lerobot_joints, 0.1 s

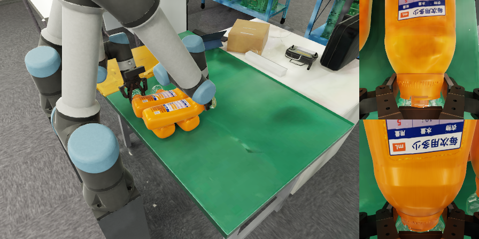R joints -178 -71 130 -161 -93 194, 485 -106 119, 22 -4 -98, 20 98 0, 50. L joints -205 -61 155 -194 -110 63, 311 163 39, 1 -37 -93, -100 -1 0, 50. Camera -57 -705 801, 41 59 -70, 82 -57 0
{"right_j1.pos": -177.7, "right_j2.pos": -71.4, "right_j3.pos": 130.0, "right_j4.pos": -160.8, "right_j5.pos": -92.8, "right_j6.pos": 193.5, "right_grip.pos": 59, "left_j1.pos": -204.7, "left_j2.pos": -60.8, "left_j3.pos": 154.8, "left_j4.pos": -193.9, "left_j5.pos": -109.7, "left_j6.pos": 63.0, "left_grip.pos": 59}

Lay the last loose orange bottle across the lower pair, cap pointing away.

{"right_j1.pos": -177.4, "right_j2.pos": -70.3, "right_j3.pos": 129.8, "right_j4.pos": -161.6, "right_j5.pos": -92.9, "right_j6.pos": 193.7, "right_grip.pos": 13, "left_j1.pos": -204.7, "left_j2.pos": -60.8, "left_j3.pos": 154.8, "left_j4.pos": -193.9, "left_j5.pos": -109.7, "left_j6.pos": 63.0, "left_grip.pos": 13}
